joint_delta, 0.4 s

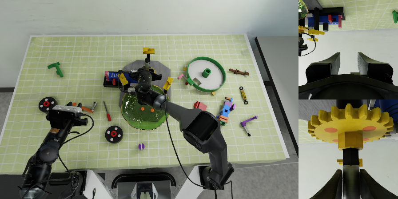R joints 45 120 -87 -74 44 -78, 480 -29 146, 86 -10 -51, 12 99 1, 20. L joints 0 42 -22 -50 11 52, 266 259 218, 90 -15 -42, 16 99 0, 30. Camera -3 1 868, 41 -4 -91, -4 -100 3

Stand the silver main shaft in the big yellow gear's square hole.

R498513517469489538480 L500500500500500500501
